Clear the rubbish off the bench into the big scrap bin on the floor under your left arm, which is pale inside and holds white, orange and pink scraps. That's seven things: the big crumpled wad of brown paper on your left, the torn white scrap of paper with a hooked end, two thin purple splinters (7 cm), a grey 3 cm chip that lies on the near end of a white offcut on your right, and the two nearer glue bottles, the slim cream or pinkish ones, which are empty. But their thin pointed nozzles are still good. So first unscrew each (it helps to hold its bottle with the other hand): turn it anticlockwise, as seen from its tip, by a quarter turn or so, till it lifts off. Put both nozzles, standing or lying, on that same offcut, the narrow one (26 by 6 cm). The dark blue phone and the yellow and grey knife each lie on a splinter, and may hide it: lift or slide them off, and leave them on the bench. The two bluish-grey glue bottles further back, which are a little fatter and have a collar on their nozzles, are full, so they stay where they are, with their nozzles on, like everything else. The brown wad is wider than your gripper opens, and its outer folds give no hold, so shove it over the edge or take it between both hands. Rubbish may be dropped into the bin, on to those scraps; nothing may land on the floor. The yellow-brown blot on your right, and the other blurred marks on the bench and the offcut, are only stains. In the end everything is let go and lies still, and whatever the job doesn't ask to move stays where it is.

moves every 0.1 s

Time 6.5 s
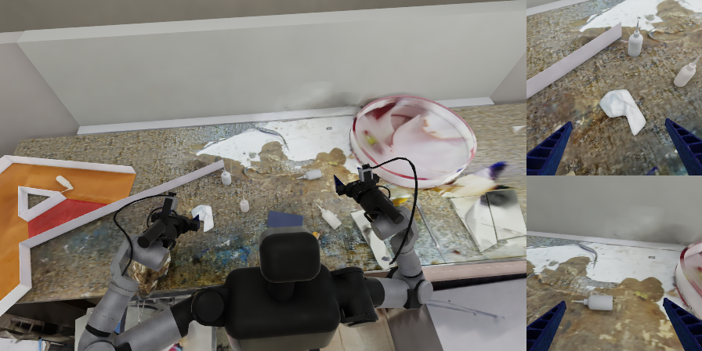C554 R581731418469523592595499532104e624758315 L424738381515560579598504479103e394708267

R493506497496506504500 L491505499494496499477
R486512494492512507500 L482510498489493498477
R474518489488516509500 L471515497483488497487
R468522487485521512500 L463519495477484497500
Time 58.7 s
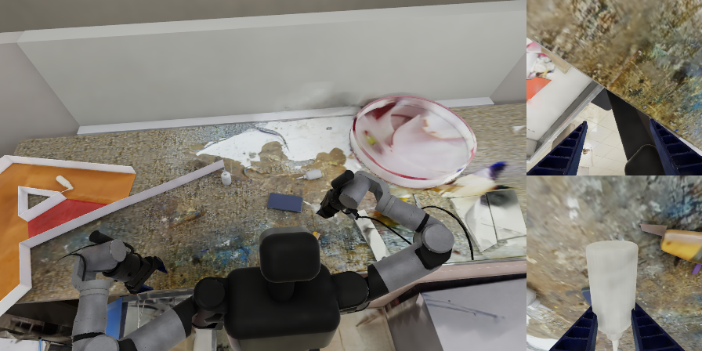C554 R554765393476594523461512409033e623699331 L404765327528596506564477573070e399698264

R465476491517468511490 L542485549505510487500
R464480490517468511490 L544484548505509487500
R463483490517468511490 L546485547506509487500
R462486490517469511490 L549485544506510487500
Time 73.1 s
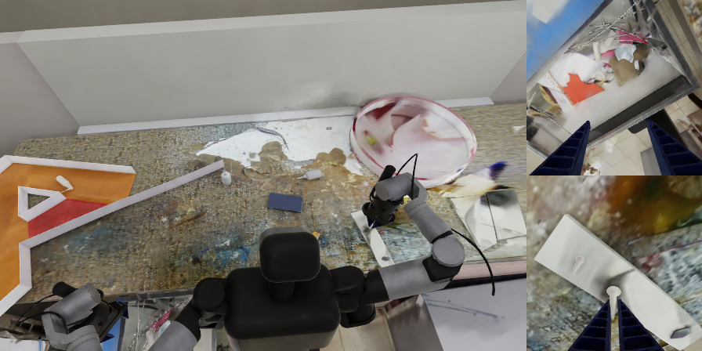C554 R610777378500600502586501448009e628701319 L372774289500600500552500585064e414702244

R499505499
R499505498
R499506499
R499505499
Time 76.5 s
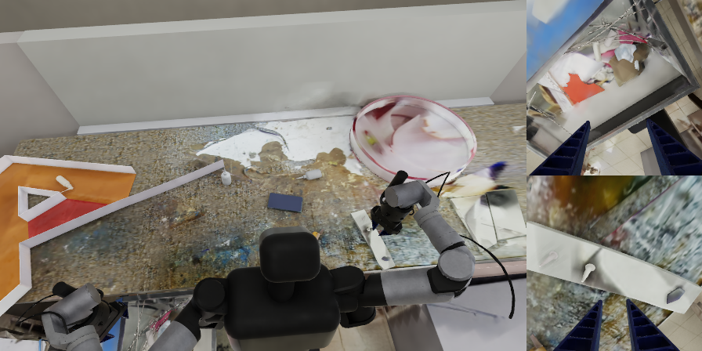C554 R613772368500600503556502417027e626692306 L372774289500600500552500585064e414702244

R514507458499542501500
R513511458499542500500
R512515459499542500500e476472467
R509514466499534501500e478477477
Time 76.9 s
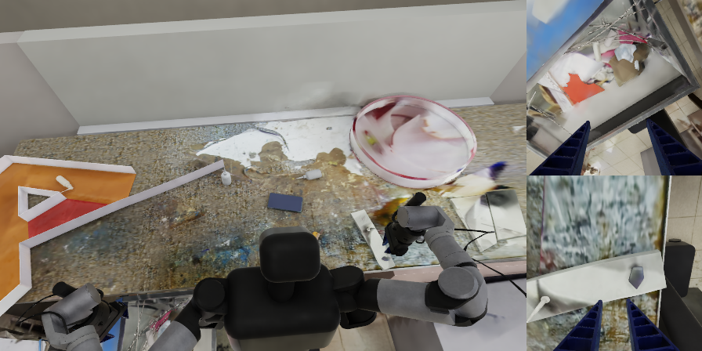C554 R618776352501600503498503400027e618682290 L372774288500600500552500585064e414702244

R509512473498526501500
R503507486499513501500
R500502495500503500500
hold
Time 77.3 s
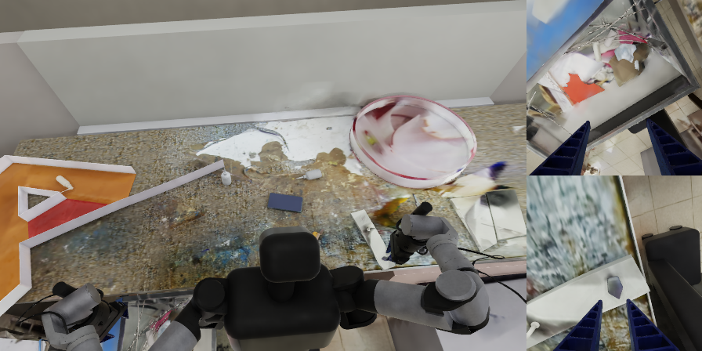C554 R620779347500600502481502402027e615679287 L372774288500600500552500585064e414702244

hold
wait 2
R501502500
R501505500
R500506500
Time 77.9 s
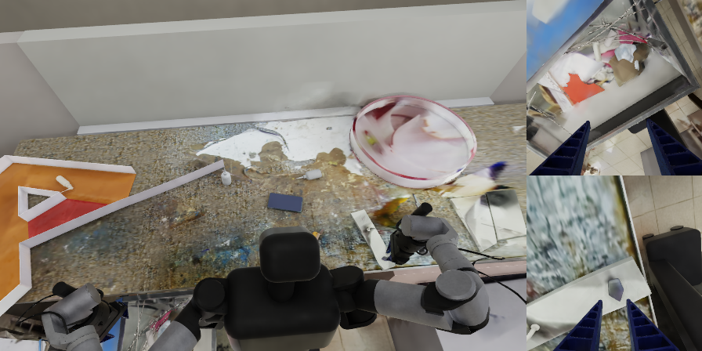C554 R620780347500600502481502402027e615679287 L372774288500600500552500585064e414702244

R500506499
R500506499
R500506499
R500506499
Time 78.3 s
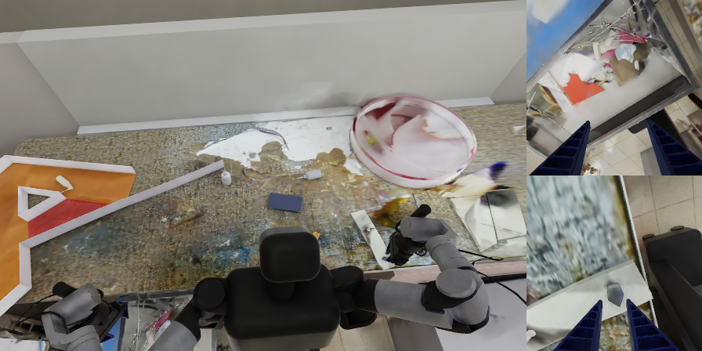C554 R620782347500600502481502402027e616680288 L372774288500600500552500585064e414702244

R500507499
R500506500
R500505500
R500504500
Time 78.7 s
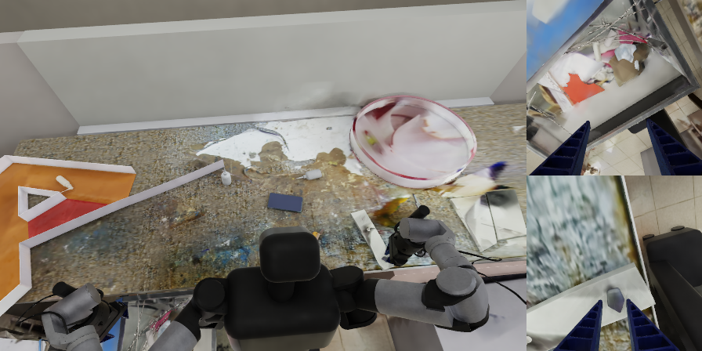C554 R620784347500600502481502402027e616680289 L372774288500600500552500585064e414702244

R500504499
R499504499
R499504499
R500500500
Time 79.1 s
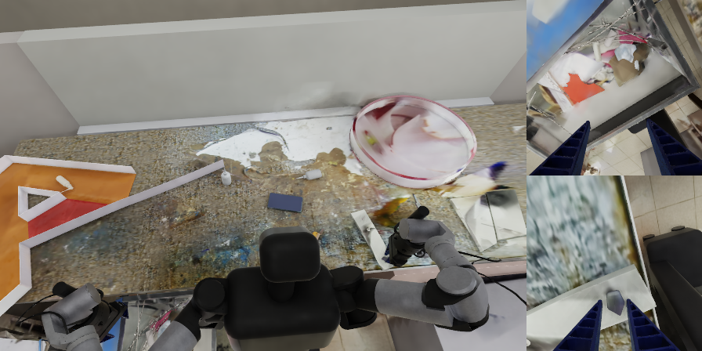C554 R620785347501600502480502402028e616680289 L372774288500600500552500585064e414702244

hold
R500499500
hold
R500500500500500500472
R500500500500500500472
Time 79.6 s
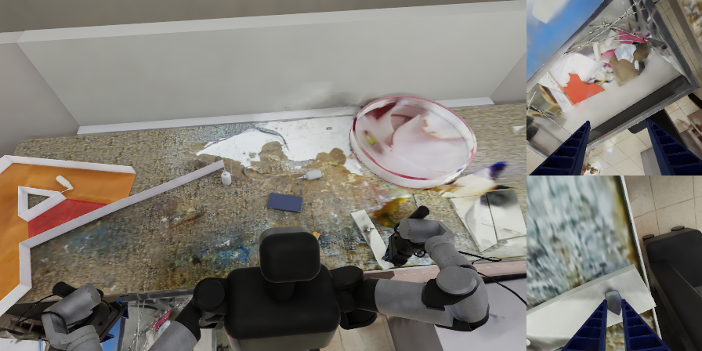C554 R620785347500600502481502402017e616680289 L372774288500600500552500585064e414702244

R500500500500500500484
R500500500500500500484
R500500500500500500484
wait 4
R497484500 L510497513502503498463
R494469501500500501490 L520494526504505496463
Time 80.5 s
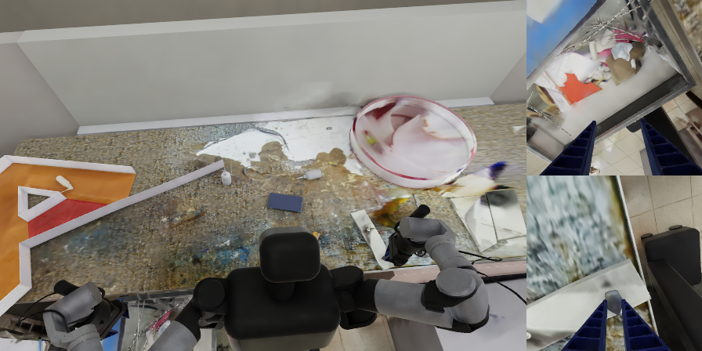C554 R619780346500600501480501402017e616680288 L375773292502600501554498584041e413702245

R475464510503497505490 L531490542505509495477
R456466515504496509490 L538487551506511493495e489490515
R445468516503494511490 L541486554507513493500e486489519
R442468517503494511490 L540486552506512494500
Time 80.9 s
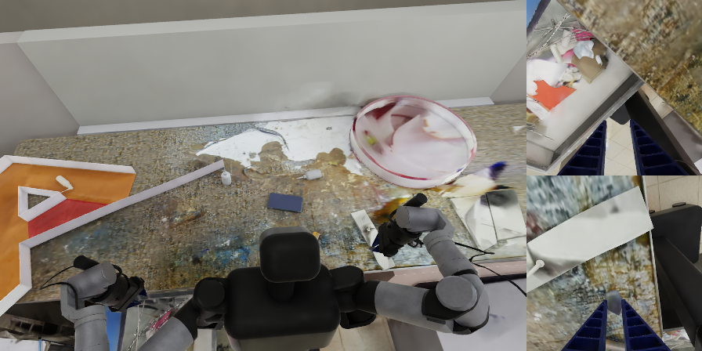C554 R601766352486599505485503401017e615680286 L392768312513599509565485574027e408699251

R440470518504494511490 L542486553506512493500
R439473518504493512490 L542486553507512493500
R437477518504493512490 L544486551507512493500
R436480518504494512490e508505525 L546485550507512493500
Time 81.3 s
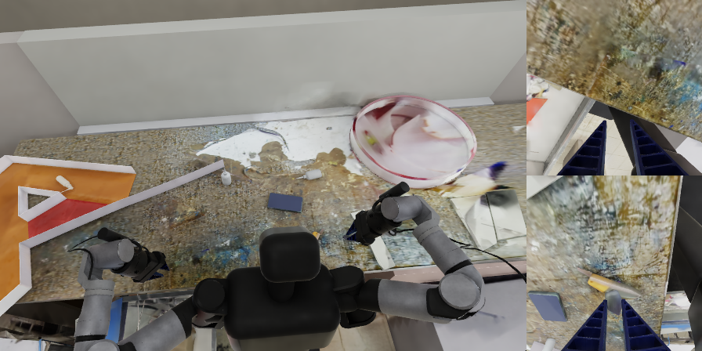C554 R574756360468594508493506400017e619683293 L410762334526596514574471560027e399699263

R435483518504493512490e509507532 L549485547507512493500
R435487518503493512490 L552485544508512493500
R434490518503494512490 L555485540508513493500
R434492518503494512490 L556485537507513492500e485507543
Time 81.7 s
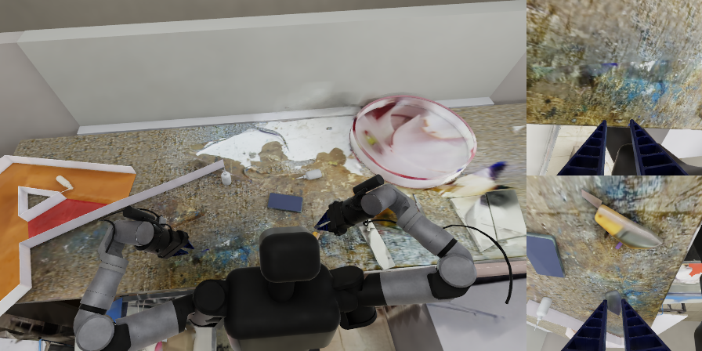C554 R547751368451587509499510400017e624693311 L432756352539590518580457542027e393699278

R433493518504493512490 L559485534507512492500e487507544
R432493518504493513490 L561484532507512492500
R430491518504493513490e478555569 L562485527507512493500
R432494517503493512490e468540559 L563485525507512493500
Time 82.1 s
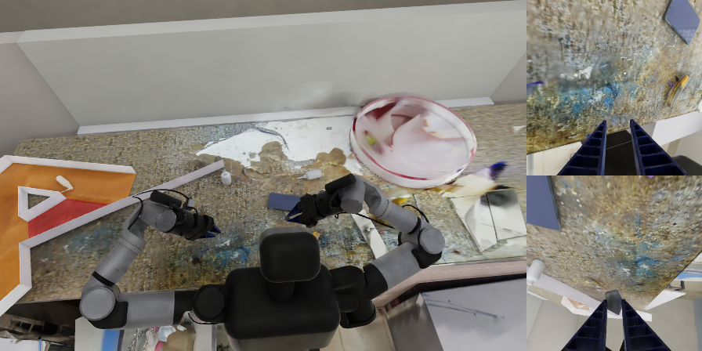C554 R518749377435576508506515401017e622717340 L458750364552583519580445524027e390700297

R445495513503494510490 L564485523507512492500
R458496511502497508490 L563485523507511492500
R478498507501499504490 L563485523506511493500
R494499502 L563484524506512493500
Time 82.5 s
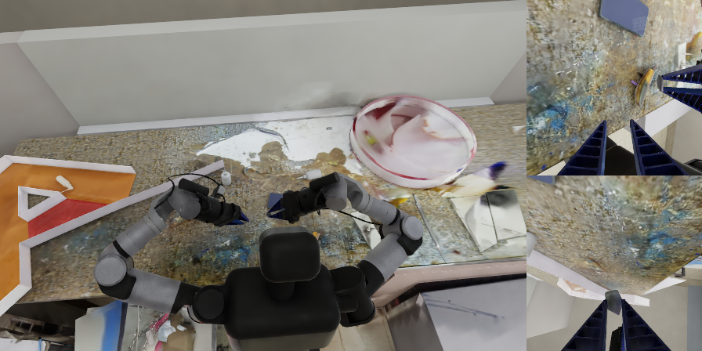C554 R504747380428569507508518402017e614724351 L485745374564575516576435504027e395698317

L552486520506509494500e521489538
L540489516505507495500e519489526
L519495509502504498500
L505499503
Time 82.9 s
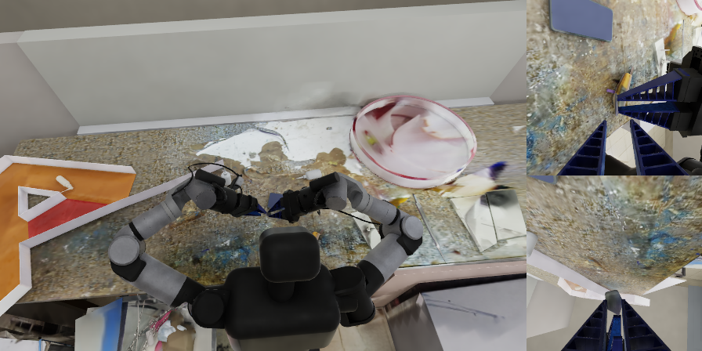C554 R504747380428569507508519402017e614724351 L498741379569571514572431494027e401695328

hold
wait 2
L510509503
L520518505
L514514502500500500473
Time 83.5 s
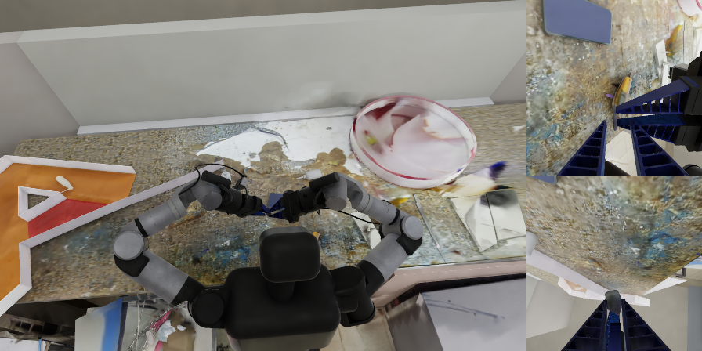C554 R504747380428569507508519402017e614724351 L503745380569571514572431494021e403695331

L503505500500500500473
L499500501500499500487
L501498500
L501499500
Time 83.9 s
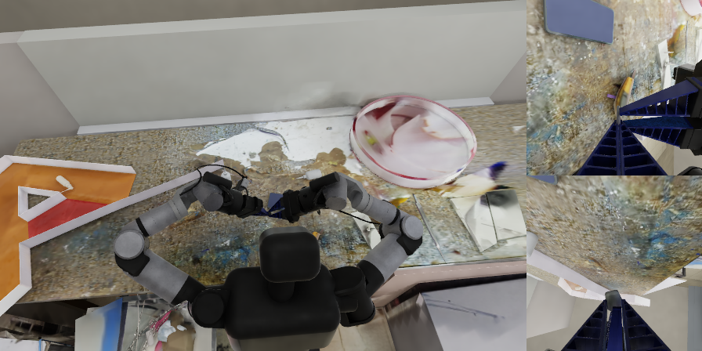C554 R504747381428569507508519402017e614724351 L503746380569571515572431494002e403695332

L501499500
L501499500
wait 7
R500500499500500500518
R500500499500500500518
R500500500500500500513
